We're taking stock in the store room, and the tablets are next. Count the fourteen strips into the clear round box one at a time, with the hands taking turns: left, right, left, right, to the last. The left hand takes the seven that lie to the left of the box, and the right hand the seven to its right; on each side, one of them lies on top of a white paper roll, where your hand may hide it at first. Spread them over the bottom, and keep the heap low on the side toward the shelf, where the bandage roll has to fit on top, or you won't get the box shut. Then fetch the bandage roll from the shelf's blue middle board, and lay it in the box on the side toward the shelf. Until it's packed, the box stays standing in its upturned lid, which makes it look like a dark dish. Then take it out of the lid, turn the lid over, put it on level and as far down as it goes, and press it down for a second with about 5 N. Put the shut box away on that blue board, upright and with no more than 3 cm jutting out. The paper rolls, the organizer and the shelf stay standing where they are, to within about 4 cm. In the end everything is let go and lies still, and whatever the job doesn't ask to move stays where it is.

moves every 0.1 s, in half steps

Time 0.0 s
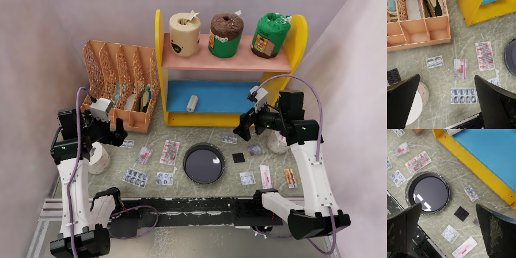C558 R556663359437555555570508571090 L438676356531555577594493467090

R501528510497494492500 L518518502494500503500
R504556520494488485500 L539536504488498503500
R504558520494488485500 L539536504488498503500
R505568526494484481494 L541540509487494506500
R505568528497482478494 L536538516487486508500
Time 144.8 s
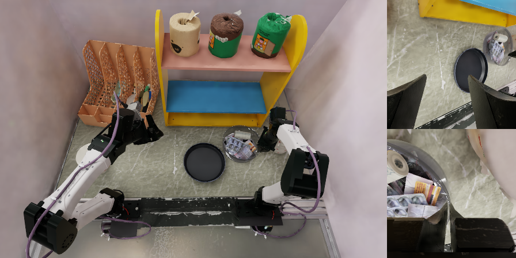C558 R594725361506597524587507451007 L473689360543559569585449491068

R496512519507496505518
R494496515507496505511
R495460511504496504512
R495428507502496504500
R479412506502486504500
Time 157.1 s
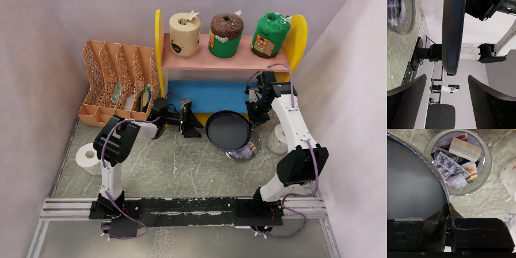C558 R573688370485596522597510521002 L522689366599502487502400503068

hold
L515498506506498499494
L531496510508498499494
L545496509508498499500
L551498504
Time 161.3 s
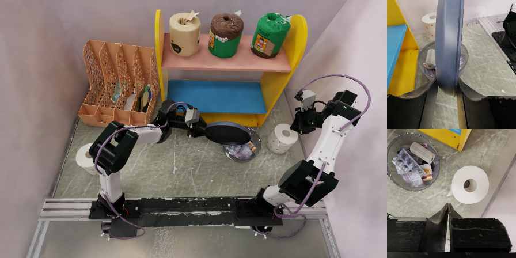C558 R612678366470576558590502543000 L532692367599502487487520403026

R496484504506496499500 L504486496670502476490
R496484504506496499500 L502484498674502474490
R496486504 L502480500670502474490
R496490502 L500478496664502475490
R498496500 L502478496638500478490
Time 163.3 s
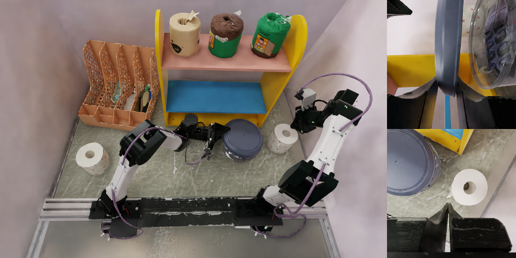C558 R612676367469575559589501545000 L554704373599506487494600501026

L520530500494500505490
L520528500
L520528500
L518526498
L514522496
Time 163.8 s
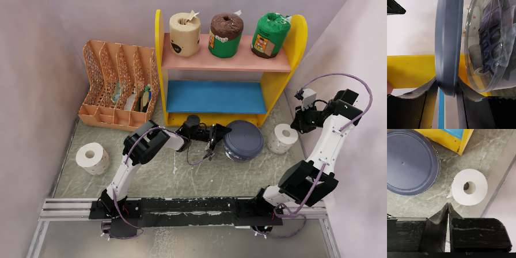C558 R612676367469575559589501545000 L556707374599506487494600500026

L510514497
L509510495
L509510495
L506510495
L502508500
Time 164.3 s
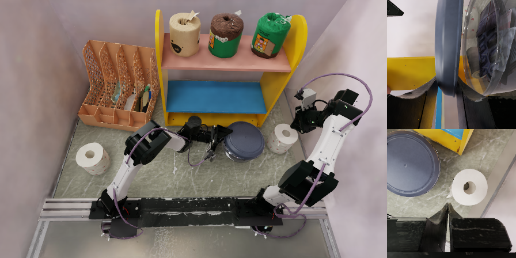C558 R612676367469575559589501545000 L558708373599507487493600500026

L498504502
hold
hold
hold
L511496507503500508490
L521494512506500515490
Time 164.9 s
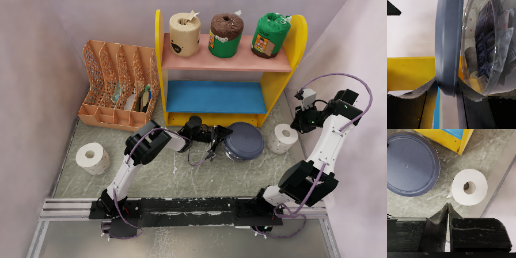C558 R612676367469575559589501545000 L558709373599509487491600499026

L521500510506500519490
L514508502506500521490
L507516491504502520490
L503510490506502517490
L497494492507502509490
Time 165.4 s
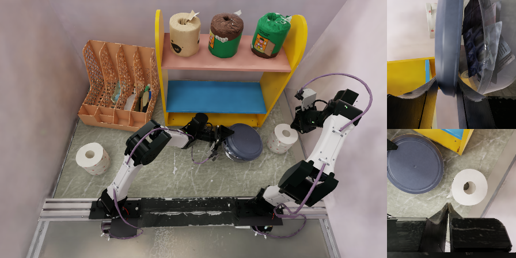C558 R612676367469575559589501545000 L561714375597521487479598499026

L491482495508502503490
L479482496
L470484497504502500490
L461488496502502496490
L459492493501502492490
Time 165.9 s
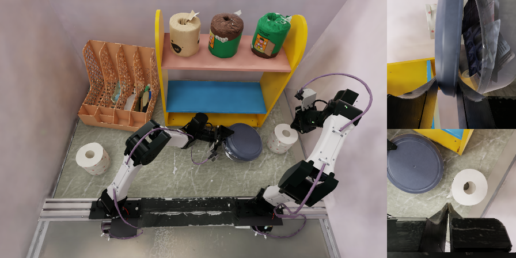C558 R612676367469575559589501545000 L560714375597521487479598503026

L461500494498502486490
L467506496496504480490
L475510497496504478490
L483516494497504476490
L485510492498504484514
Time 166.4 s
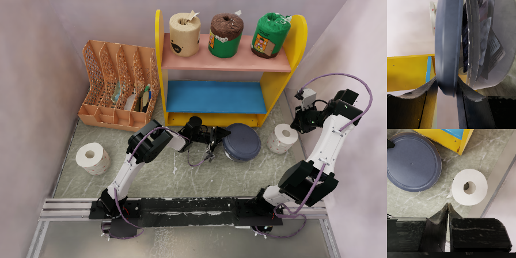C558 R612676367469575559589501545000 L557716375599511488489599502026

L485496492499504488506
L485490492497504494513
L485498492
R492504501 L469500493496504500505
R484508502498500498500 L455498495
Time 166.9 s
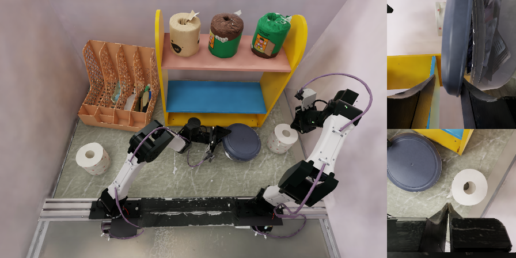C558 R612675367469574559589501546000 L557714375599507487493600502038

R472516505496500498500 L441498499
R460524505492502499500 L434496500
R454536501488504499500 L432494500
R452540502486506498500 L433490498
R454542503485508496500 L423476497500504500506
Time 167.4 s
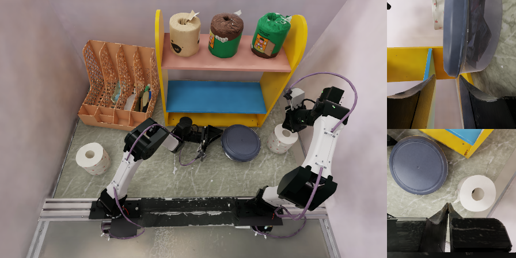C558 R603678368469577556587500549000 L547718377599509488491600499039

R454540505487508495500 L415454496504504498506
R456540505487510495500 L429446494492504497509
R458542505487510495500 L450452490478504499505
R457542507485510494500 L474474483462504502508
R459542507485510494500 L481496478448502506505
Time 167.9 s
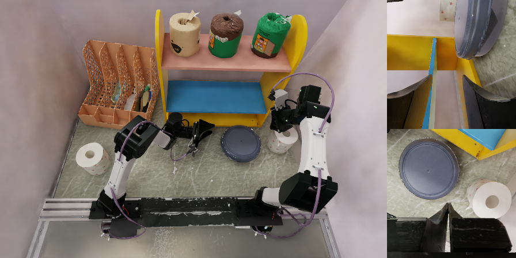C558 R593683369470581551587500549000 L537712380599507490492599493049

R459542507485512494500 L483504478443502509507
R459544507485512494500 L484502480441500509500
R459546507485512494500 L484498480441500509507
R459546507485512492500 L486496480441498509505
R459550509483512492500 L486498482439498509507
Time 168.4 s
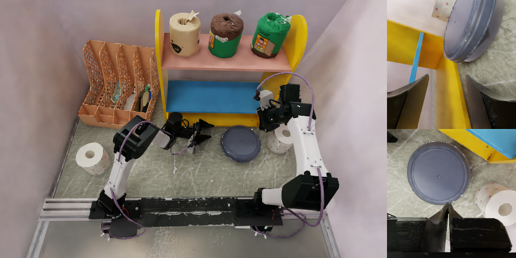C558 R582687370474585546587500550000 L537715379599508490488590459061

R459554509481512490500 L486500482439498509500
R459556509479512490500 L486500483439498509507
R459556507477512489500 L488498485439498509505
R459552507479512490500 L488496487440496507507
R459548509483510490500 L491492489442496507500
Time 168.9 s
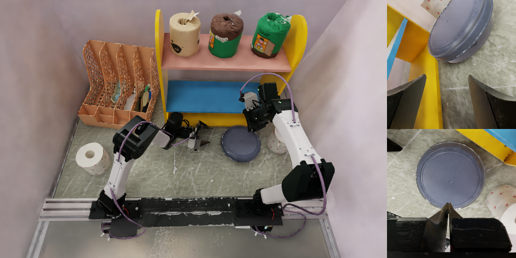C558 R573693371478590537587501549000 L536719377599511490485572432069

R459544511487510489500 L491490491442496507507
R459540515489510491500 L491490495442496507505
R462542516489510491500 L490492497442496507507
R464544518489510491500 L488496497442496507500
R466546518491510491500 L487500495444496506507
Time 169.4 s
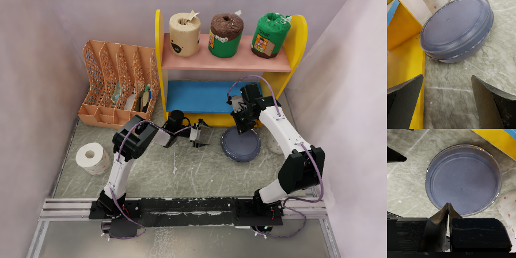C558 R563701371481594528587503549000 L536720376599511490486543411080

R470544518493508491500 L487504493447498508505
R478538517495508491500 L489508491455498507500
R485534514495508493500 L489512491459500507500
R489530513497508492500 L487514491462500506500
R491526513497506492500 L487514493464500506500
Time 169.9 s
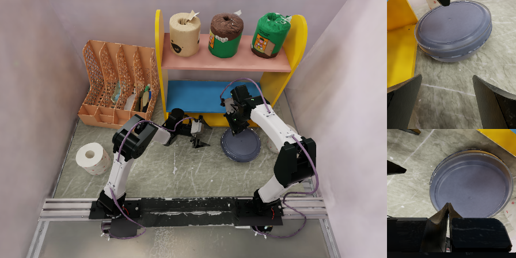C558 R558707373484596524588502547000 L536720376599512491488521403084

R493526511497506492500 L487518493466500506500
R495522511497506494500 L487516493472502505500
R497522508497506494500 L487518491472502503507
R497524508497504494500 L487518493470502503507
R495526509497504492500 L487516493470502503505
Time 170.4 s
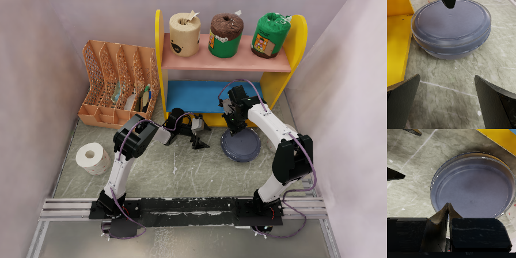C558 R557709373485596523588502547000 L535722376599513491490508401090

R497524506497504492500 L489512495478502503500
R499518506497504494500 L489504495486504502500
R503512506499504494500 L489504493492504501500
R503510506499504494500 L489504493494504501500
R503510506499504494500 L489504493494504501500
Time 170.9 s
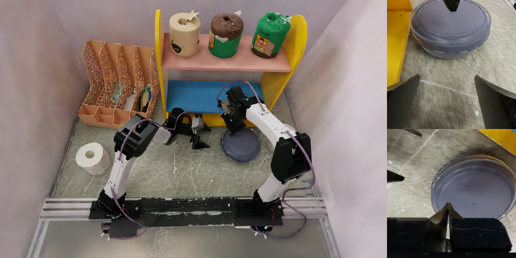C558 R557710373486597522588502547000 L535723376599513490490500400090

R503510506499504494500 L489504495496504500500
R502510504 L493506495
R502508502 L495504494
L499504494
L500504496
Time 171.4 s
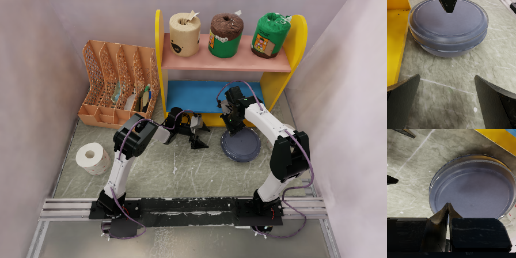C558 R557711374489597522589500545000 L534723375599513488489499401090

L500504498
L500504498
L500504498
L500504498
L500504498
L500504498
L500504498
L500504498
L500504498
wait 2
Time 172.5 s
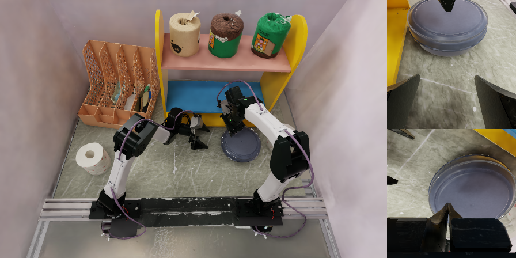C558 R557711374489597522589500545000 L534724375598513488488498401090

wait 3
R500518500
R502532502
R502542504
R502542504
R501536506498500500500
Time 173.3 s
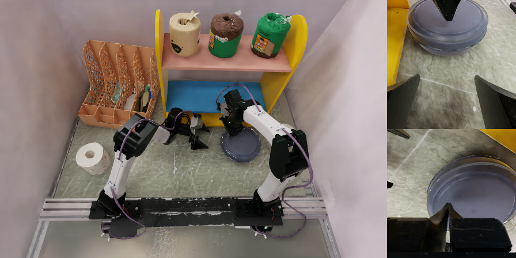C558 R557716374489597521589500545000 L534724375598513488488498401090

R501524508
R502520504498500500500
R506518497496500500500
R507516493
R507518491
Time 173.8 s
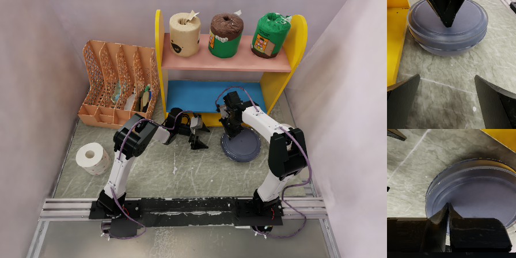C558 R557720374490597521589500545000 L534724375598513488489498401090

R507518489494498499500
R507518489
R507518489
R507518489
R507518491
R507518491
R507518489
R505518489
R505518489
R505516489
R505516489
R507516489
R507516489
R507516489
R505516489
R505516489
R505516489
R505516489
R505516489
R507516489
R507518489
R505516489
R505516489
R505516489
R507516489
R507516489
R505516489
R507520487494498499500
R507522487494498497500
R507522487494498497500
R507522487492498497500
R509522487492500499500
R509522487492500499500
R507522487492500497500
R507522487494498497500
R507522487492498497500 L502500500
R509522487492500499500 L504502500
R509522487492500499500 L508504499
R507522487492500497500 L510504501
R509492487494498499500 L514504500
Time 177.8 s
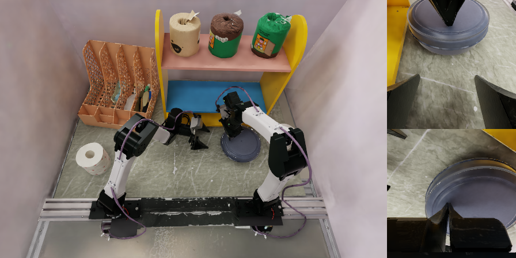C558 R557720374490597521589500545000 L534725375598513489489498401090

R509462487494498499500 L518500500
R511456487494500499500 L518496500500498498500
R526450477509496507514 L524494499
R539450475526494517514 L526494499
R558458463539490528527 L530496499
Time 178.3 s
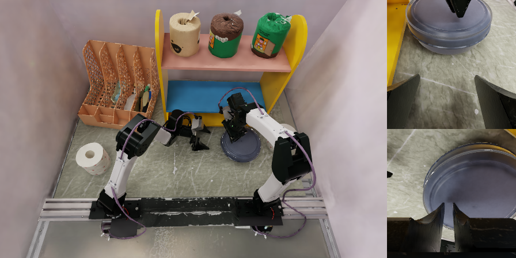C558 R562717368487597521589502546015 L535727375599514490490498401090

R565460466548488533516 L534496500
R558470477554484536525 L536492502502498498500
R552476482556482536516 L541488503
R548480482558478536525 L541488503
R547476485560476535516 L541488505
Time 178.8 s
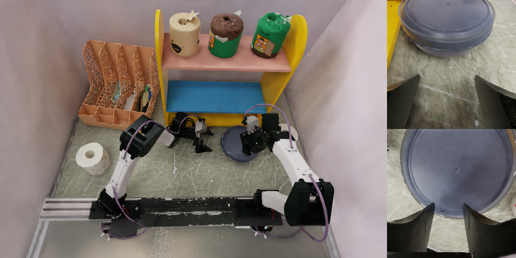C558 R577716358470584545588507547052 L539730373598515490491497400090

R545472485562474533526 L539490506
R542472481562472533516 L537488506502496496500
R534478480562468533525 L535486506
R526484479562466533515 L535484506
R506498483562464533514 L535484506
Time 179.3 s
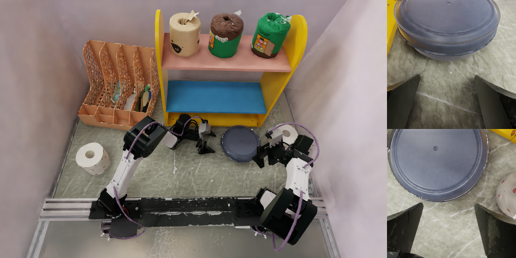C558 R591717353455560566585508551086 L543732373598515492492497400090

R491510489564464535505 L533482506
R474516499562468533500 L529482505
R471512509560474527500 L527484505
R476502517557482520500 L525484505
R486492522550490512500 L523484503
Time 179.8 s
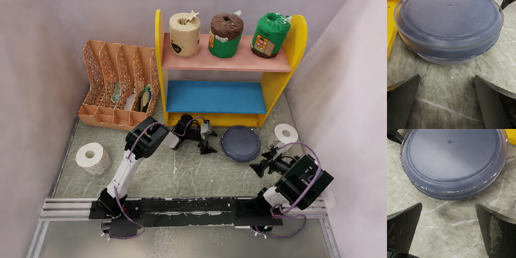C558 R588726351435535568575511566090 L545732374599515492492498400090

R495490523544496511500 L520484502
R496488521537498510500 L520484502
R498490516531500510500 L520484502
R500490514527502511500 L520484502
R502488516527502509500 L518486502
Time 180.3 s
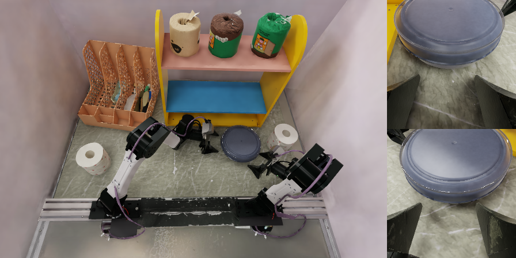C558 R587729352432522569572504570090 L547731374599514492492498400090

R502488516525502511500 L512490501
R504482516519504510500 L504496502
R510476517517506508500
R512470517515506504500
R512472515511506507500
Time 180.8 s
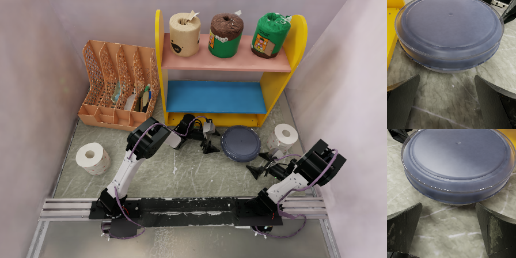C558 R586731352430517569570500571090 L548730374599513492492498400090

R512474513507508509500
R512476513505508509500
R509478511505506509500
R505484507503504506500
R502490504
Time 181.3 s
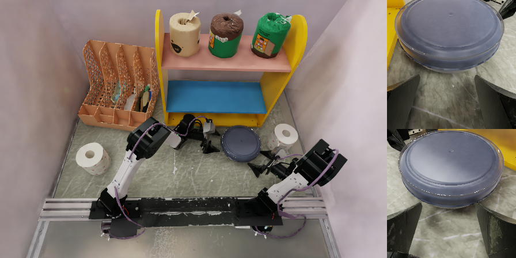C558 R587728354432512572572500569090 L548730374599513492492498400090

hold
hold
hold
hold
R500514500 L510504499
